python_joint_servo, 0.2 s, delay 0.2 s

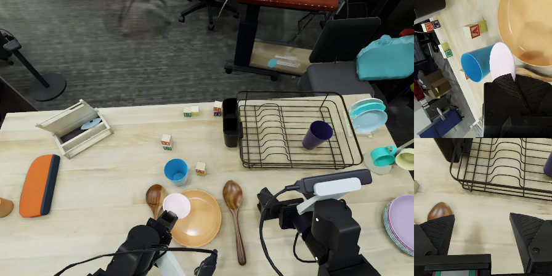R joints 9 47 39 -28 3 1, 301 -210 188, 80 9 -59, 11 -99 0, 81. L joints -37 52 36 -30 -5 87, 246 85 137, 61 -34 -71, -60 38 -70, 2. Camera 147 -1 777, 47 -3 -88, -6 -100 0
right.servo_j([0.158, 0.819, 0.678, -0.489, 0.047, 0.022])
right.gripper.move(0.081)
left.servo_j([-0.646, 0.901, 0.635, -0.520, -0.092, 1.514])
left.gripper.move(0.002)

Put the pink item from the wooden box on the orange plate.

right.gripper.move(0.080)
left.servo_j([-0.815, 1.059, 0.393, -0.109, -0.182, 1.409])
left.gripper.move(0.001)
